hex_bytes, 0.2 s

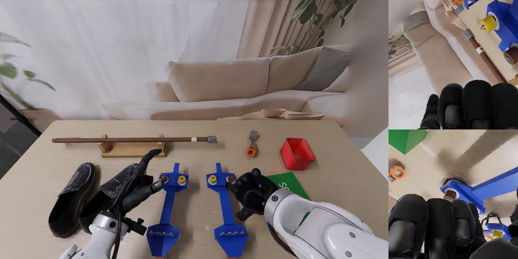R 136 501 189, -20 98 -5, 20 -1 -98, 55, tips -31 -115 205, -8 -189 212, -4 -124 120, -5 -129 104, 21 -117 96. L -82 419 227, 94 -20 27, -23 19 95, 94, tips -69 97 197, -43 217 202, -4 128 108, 4 136 94, 15 128 80. Camera 622, -1 72 70, 100 1 0

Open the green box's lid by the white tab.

92B8087ED80192D83D61B800800800800800800800800800800800800800800800800800800800800800000800800800800800800800800800800800800800800800
